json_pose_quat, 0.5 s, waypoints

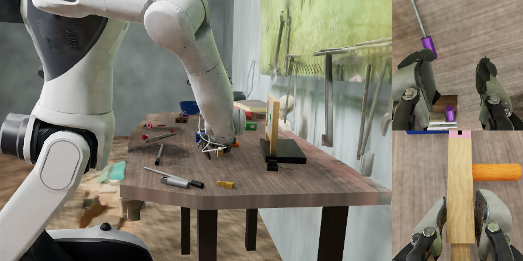R 404 -22 23, 10 86 -50, 99 -12 0, 28. L 426 390 68, 19 -4 -98, -29 -96 -2, 39. Camera 214 -1083 336, 10 97 -24, 99 -11 0
{"right": {"position": [0.404, -0.022, 0.023], "rotation": [0.334, -0.647, -0.574, -0.373], "gripper": 0.028}, "left": {"position": [0.426, 0.390, 0.068], "rotation": [0.007, 0.984, -0.149, 0.099], "gripper": 0.039}}

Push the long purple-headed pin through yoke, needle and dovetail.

{"right": {"position": [0.405, -0.021, 0.024], "rotation": [0.334, -0.648, -0.574, -0.374], "gripper": 0.000}, "left": {"position": [0.428, 0.428, 0.042], "rotation": [0.008, 0.993, -0.049, 0.105], "gripper": 0.040}}
